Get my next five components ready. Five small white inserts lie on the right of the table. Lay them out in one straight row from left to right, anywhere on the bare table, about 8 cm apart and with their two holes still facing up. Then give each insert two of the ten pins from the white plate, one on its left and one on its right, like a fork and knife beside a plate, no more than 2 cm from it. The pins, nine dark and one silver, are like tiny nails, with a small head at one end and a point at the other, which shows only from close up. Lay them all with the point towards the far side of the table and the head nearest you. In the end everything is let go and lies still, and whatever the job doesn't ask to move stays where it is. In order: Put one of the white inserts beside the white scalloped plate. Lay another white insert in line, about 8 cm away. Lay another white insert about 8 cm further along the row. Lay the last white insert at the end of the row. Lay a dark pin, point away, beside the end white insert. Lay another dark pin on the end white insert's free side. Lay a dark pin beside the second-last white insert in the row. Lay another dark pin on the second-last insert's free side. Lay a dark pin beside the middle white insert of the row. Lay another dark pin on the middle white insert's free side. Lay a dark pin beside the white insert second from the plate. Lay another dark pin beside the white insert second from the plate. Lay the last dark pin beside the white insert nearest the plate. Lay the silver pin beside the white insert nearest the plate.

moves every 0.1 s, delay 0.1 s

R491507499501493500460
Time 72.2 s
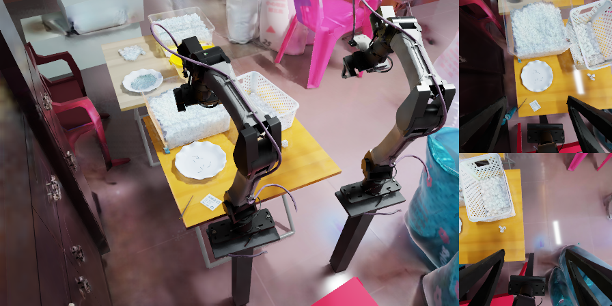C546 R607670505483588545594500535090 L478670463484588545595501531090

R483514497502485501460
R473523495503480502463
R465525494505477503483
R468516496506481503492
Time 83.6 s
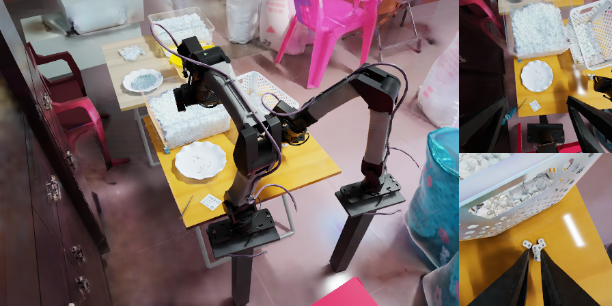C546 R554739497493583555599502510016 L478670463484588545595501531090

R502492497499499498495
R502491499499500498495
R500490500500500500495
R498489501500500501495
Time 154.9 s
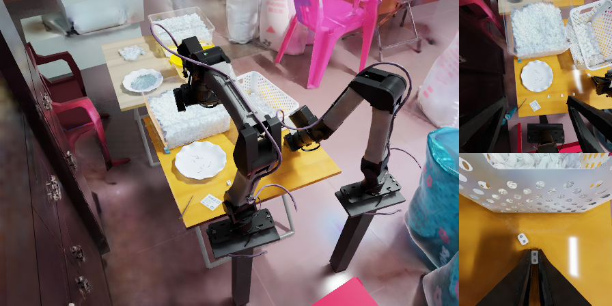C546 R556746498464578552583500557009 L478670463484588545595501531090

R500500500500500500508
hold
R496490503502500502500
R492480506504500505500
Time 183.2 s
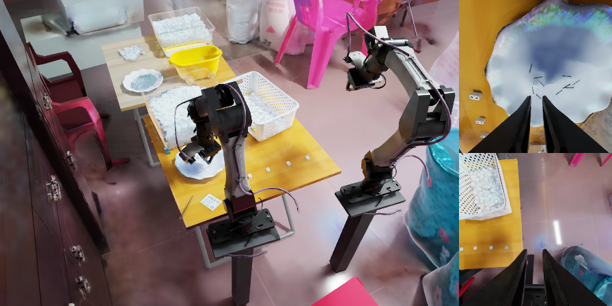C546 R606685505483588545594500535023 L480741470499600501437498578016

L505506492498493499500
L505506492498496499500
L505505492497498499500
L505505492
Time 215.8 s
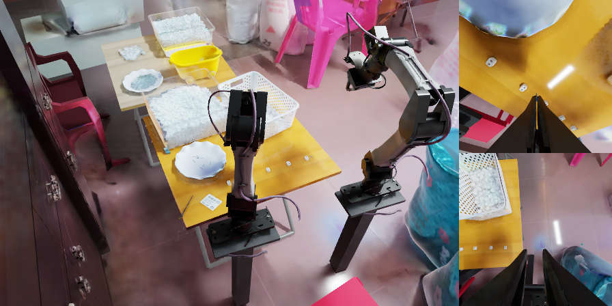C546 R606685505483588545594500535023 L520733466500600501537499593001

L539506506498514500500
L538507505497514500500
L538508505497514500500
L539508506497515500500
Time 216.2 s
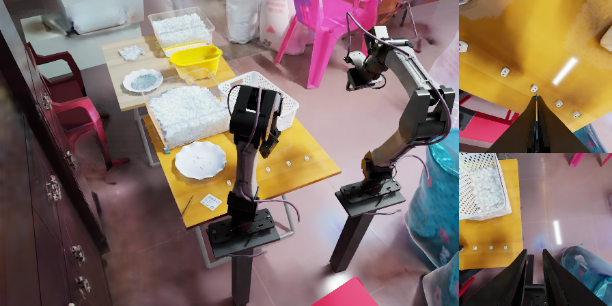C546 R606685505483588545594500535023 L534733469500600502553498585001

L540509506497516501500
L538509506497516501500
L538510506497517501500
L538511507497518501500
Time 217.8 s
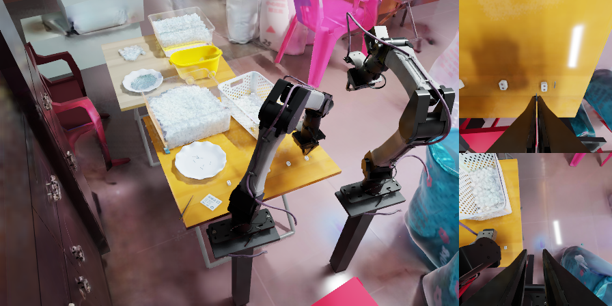C546 R606685505483588545594500535023 L571739478501600501592499540001

L499524499498502501500
L498524497497502501500
L498524497497502501500
L498522496497502502500
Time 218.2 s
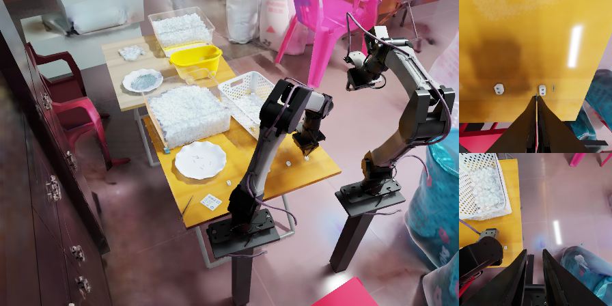C546 R606685505483588545594500535023 L571741478501600502592498539001

L498520496497501501500
L497518496497501501500
L497517496497501501500
L497516496497501501500
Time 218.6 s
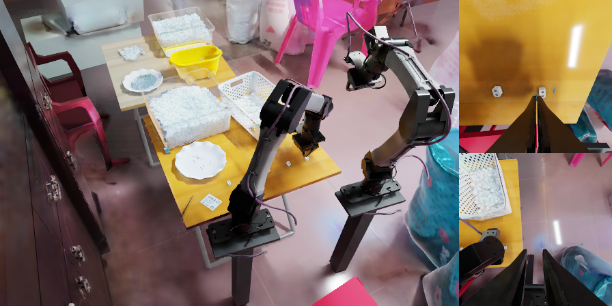C546 R606685505483588545594500535023 L571742479501600502592498539001

L497516495497501502500
L497514496497501501500
L498509497
L500503499
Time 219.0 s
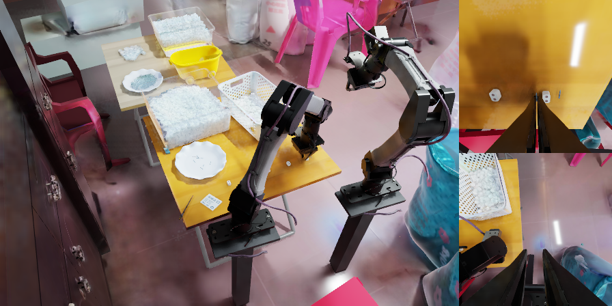C546 R606685505483588545594500535023 L570746477499600499592501539001

hold
hold
hold
hold
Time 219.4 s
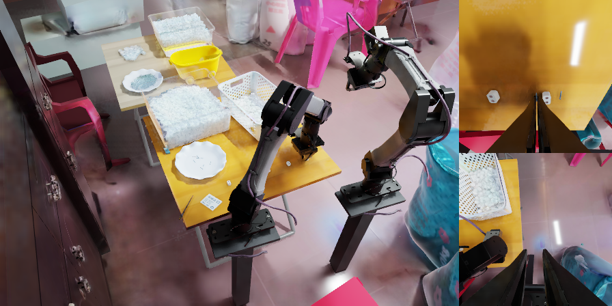C546 R606685505483588545594500535023 L571747477500600499592500538001

L502494503502500499507
L504489506503500498507
L506483508504500498506
L507477511505500497500
L505476508504500498500
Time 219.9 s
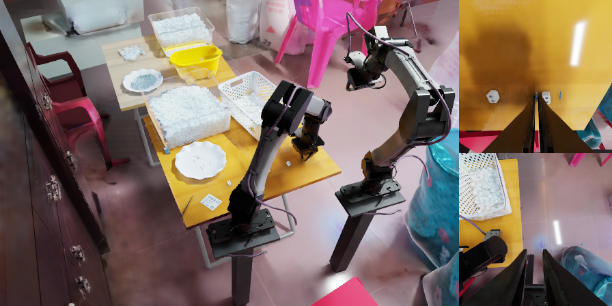C546 R606685505483588545594500535023 L571746477500600499593500538004

L502478504502500499500
L492471499500494501500
L484462498499488501500
L474457499501484500500
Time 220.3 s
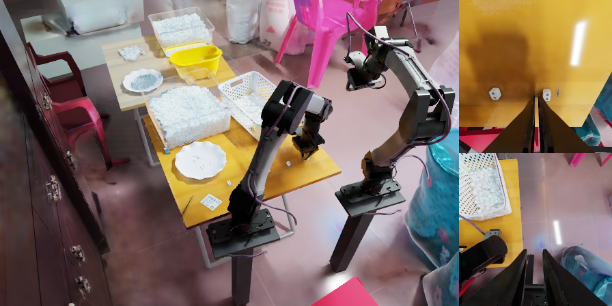C546 R606685505483588545594500535023 L570744477499600498592501539004

L465455501502481499500
L466462501502483499500
L462472496501485500520
L460480494500486501520
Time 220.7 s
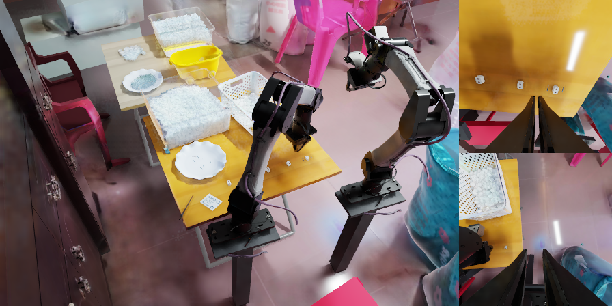C546 R606685505483588545594500535023 L561734478500600500585500552009

L455481493500486501510
L468482497501489500500
L468483498502490500500
L466485497502490500500
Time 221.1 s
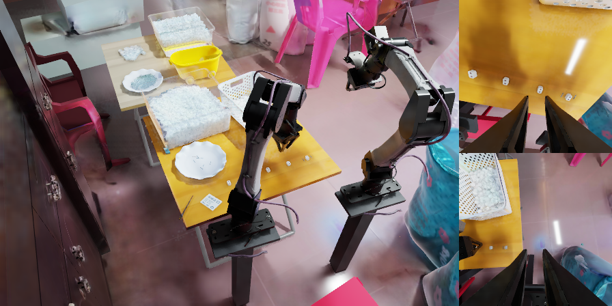C546 R606685505483588545594500535023 L549732477500600498578502563024

L458486495502488500500
L467486499502490500500
L468486500503491500500
L466488499503491500500
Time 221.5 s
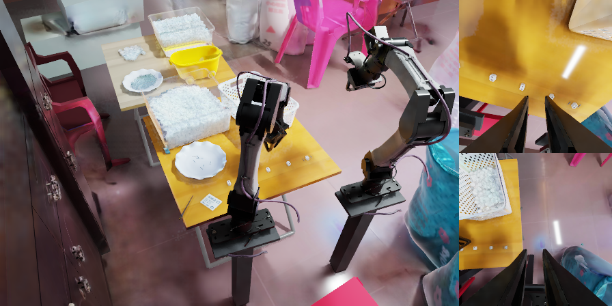C546 R606685505483588545594500535023 L538730476500600497570502572024

L458489496502490500500
L467489499503492500500
L469490500503493500500
L467492499503493500500
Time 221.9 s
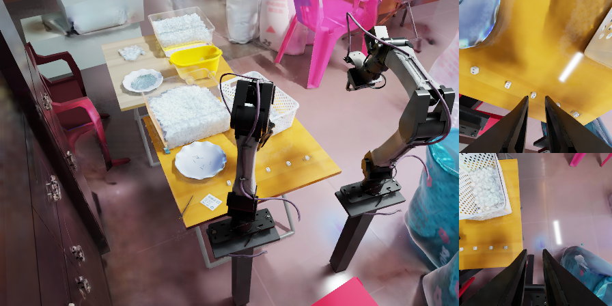C546 R606685505483588545594500535023 L526729475500600497562503579024

L459493498503491500500
L467492500504492500500
L469493501504493500500
L468495501504493501500
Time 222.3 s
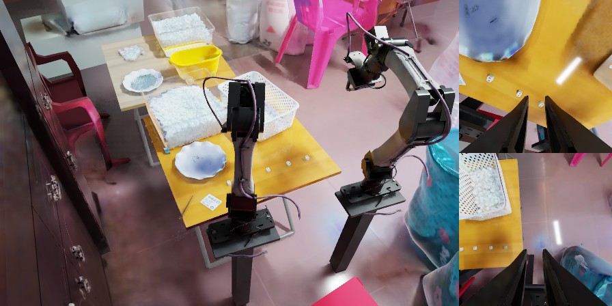C546 R606685505483588545594500535023 L515730474500600496553503585024

L460497500503491501500
L468496500503492501500
L469498500504493501500
L467501500503492501500
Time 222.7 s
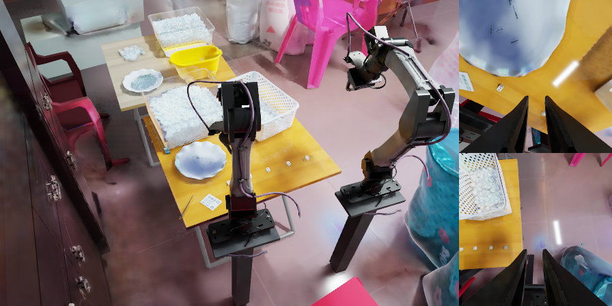C546 R606685505483588545594500535023 L504731474501600497545502589024

L461504499503491501500
L460507501503489501500
L468511500502490501500
L475514500501492501500
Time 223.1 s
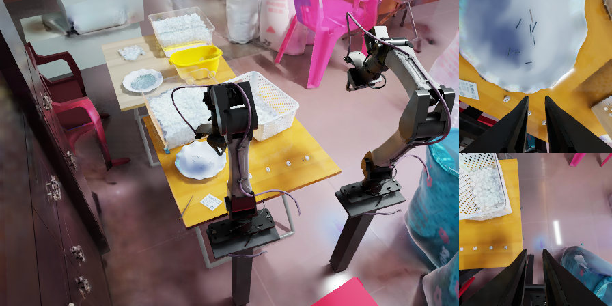C546 R606685505483588545594500535023 L493733473501600499534500594024

L480512500500493501500
L486507501501496501500
L490507502501496501500
L492508502501495501500
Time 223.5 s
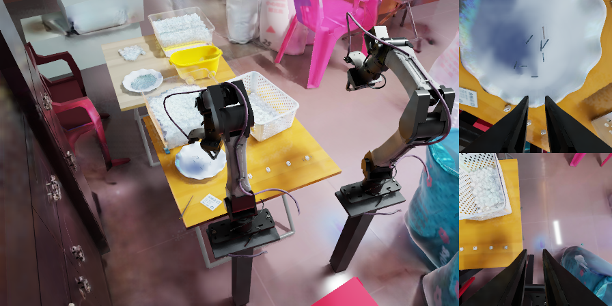C546 R606685505483588545594500535023 L487736473501600499528501596024

L493510500500494501500
L493510499500493501500
L493509499500493501500
L492508500500492501500
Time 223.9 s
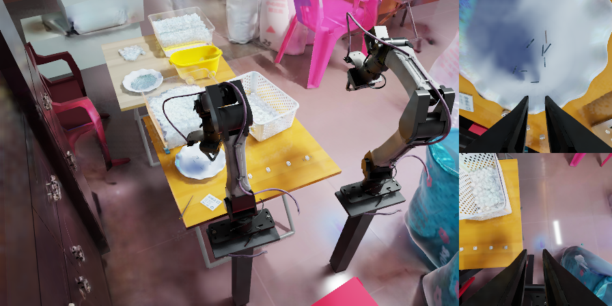C546 R606685505483588545594500535023 L486739473501600499525501597024

L492508500500492501500
L494506500500494501500
L496503499500495501500
L497501499500496501500
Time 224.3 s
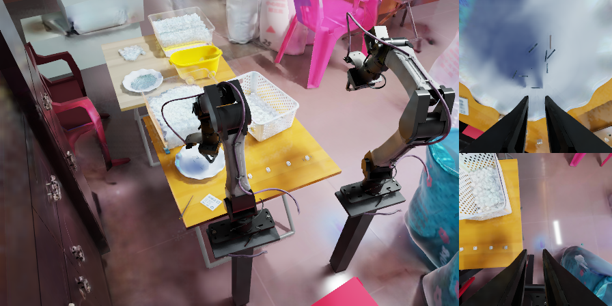C546 R606685505483588545594500535023 L485741473501600499521501598024

L497500499500497501500
L497500499500497501500
L497500499500497501500
L497500499
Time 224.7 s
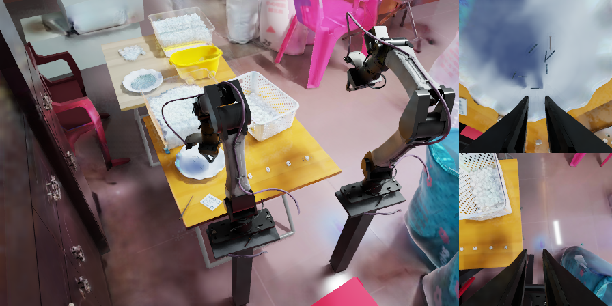C546 R606685505483588545594500535023 L484742474501600500520500598024

L498500499
L498500499
hold
hold
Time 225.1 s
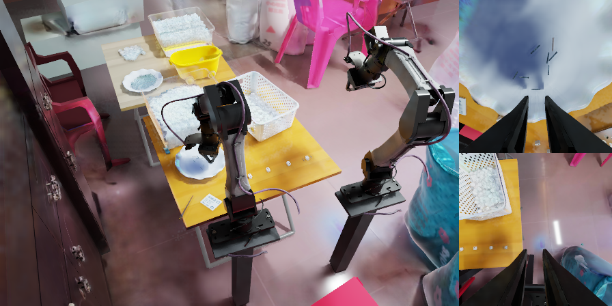C546 R606685505483588545594500535023 L484742473501600499518500598024

hold
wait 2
L499502500
L498504499
L497507499500502500500
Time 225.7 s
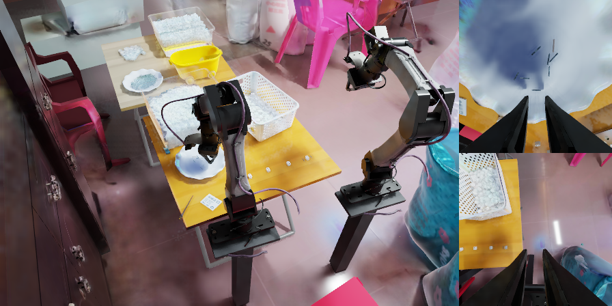C546 R606685505483588545594500535023 L484742473500600499517501598024

L496508499
L498508500
L499507500
L500505500
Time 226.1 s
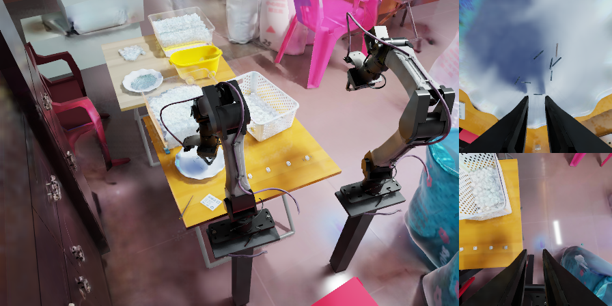C546 R606685505483588545594500535023 L483744473500600500517500599024

L500504500
L501503500
L501503499
L501503499
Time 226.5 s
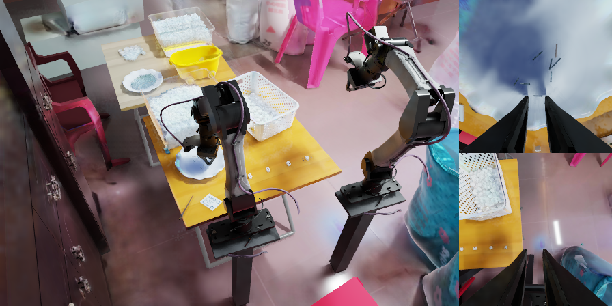C546 R606685505483588545594500535023 L483744473500600500517500598024

hold
hold
hold
hold
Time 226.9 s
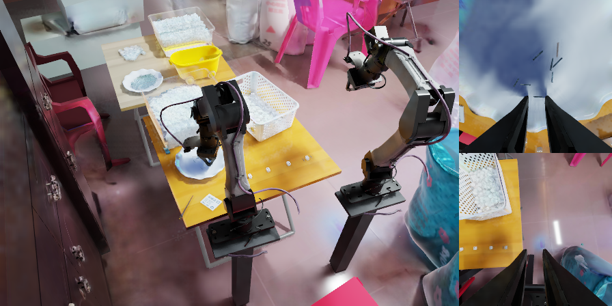C546 R606685505483588545594500535023 L483745473500600499519501598024

hold
L502500501
L503500502
L503501502
L502501501
L501502501
L501502501
L502503501
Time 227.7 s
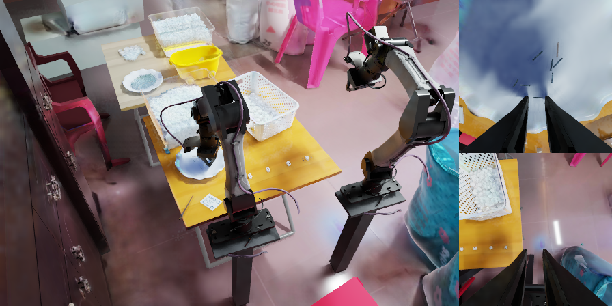C546 R606685505483588545594500535023 L483745473500600499519501598024

L502503501
L501502501
L501502501
L501502501
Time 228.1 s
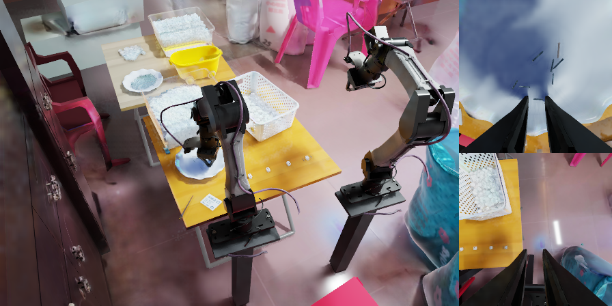C546 R606685505483588545594500535023 L483746473500600499519501598024

L502502501
L502502501
L502502501
L501502501
L502502501
L502502501500500500490
L502502501500500500490
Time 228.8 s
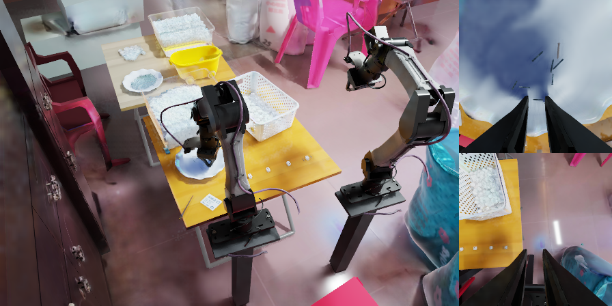C546 R606685505483588545594500535023 L483746473500600500519500598022

L501502499500500500495
L501501498
L501501498
L501501498
L499495502501500500500
L498489506503500501500
L496482510505500501500
L495475513506500502500
L496475510505500501500
L497476507503500501500
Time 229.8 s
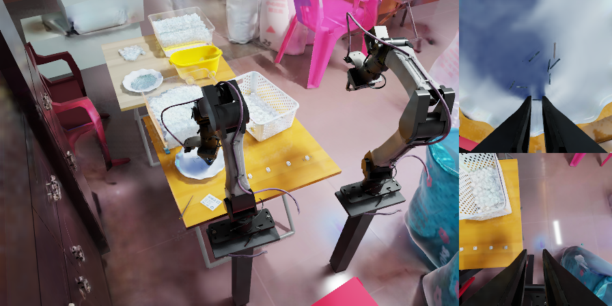C546 R606685505483588545594500535023 L483746474500600500519500598015

L499477503
L500478501502500500500
L500479500501500500500
L500480500
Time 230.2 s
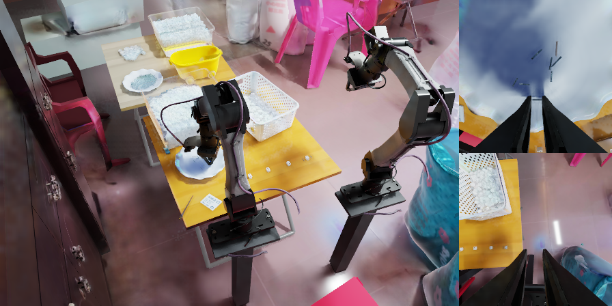C546 R606685505483588545594500535023 L483745473500600498519502598015

L499481503
L498481506503500501500
L497481507504500501500
L497481508504500501500
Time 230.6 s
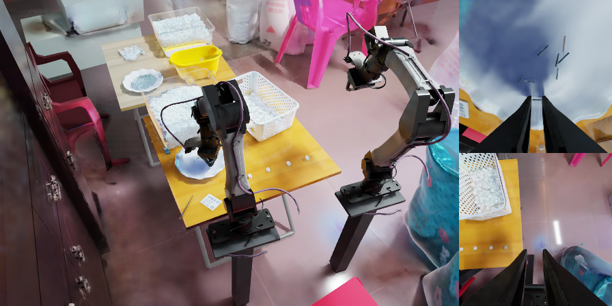C546 R606685505483588545594500535023 L484745471501600496519504598015

L497481509505500501500
L497483508505500501500
L498488505503500501500
L500495501
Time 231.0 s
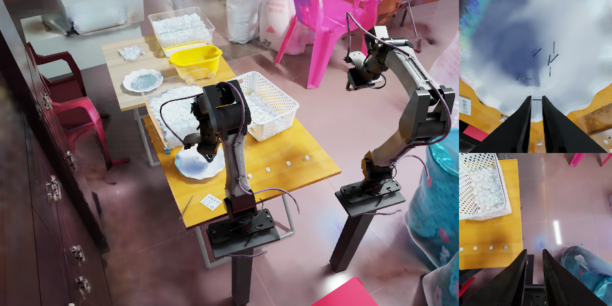C546 R606685505483588545594500535023 L483741473500600499519501598015

hold
hold
hold
hold
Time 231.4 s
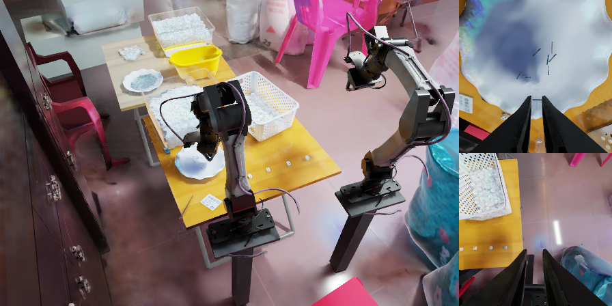C546 R606685505483588545594500535023 L483740473500600499519501598015

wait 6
L502498500500508499500
L504495499500515498500
L509492497500522498500
L513490495499526498500
L518488494500528498500
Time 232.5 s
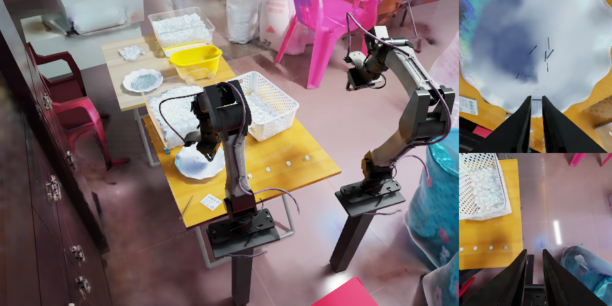C546 R606685505483588545594500535023 L484739472501600499531501595015

L521488491499529498500
L524490488499529498500
L526493484497528498500
L529495483497528497500
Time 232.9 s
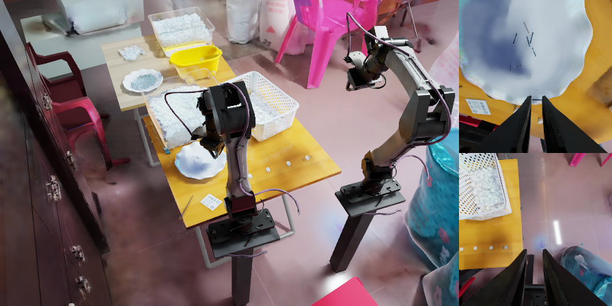C546 R606685505483588545594500535023 L490736472502600499555500583015

L531495484497528497500
L532495484497528498500
L533496484497528498500
L533496485497527498500
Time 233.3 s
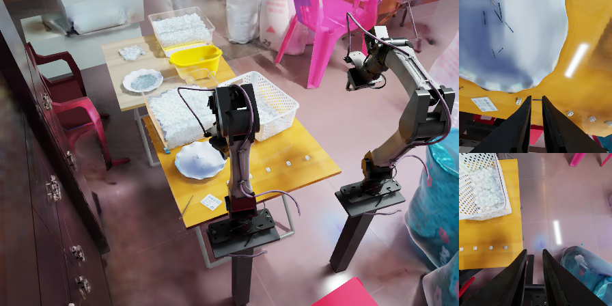C546 R606685505483588545594500535023 L500734469503600496576500565015

L532497486496527498500
L532498487496527499500
L532498487496526499500
L531498488497526499500
